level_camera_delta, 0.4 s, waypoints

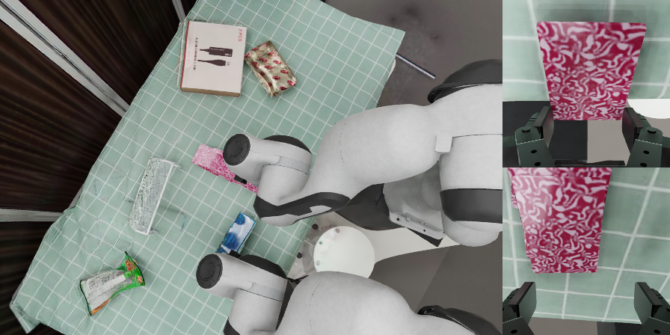R 97 1085 98, 40 90 -15, 39 -1 92, 74. L 47 1094 -179, 41 88 -25, 52 1 85, 52. Camera 1126, 0 99 14, 100 0 0

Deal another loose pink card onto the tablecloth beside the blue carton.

R494522485497501498499 L490512500502502502522
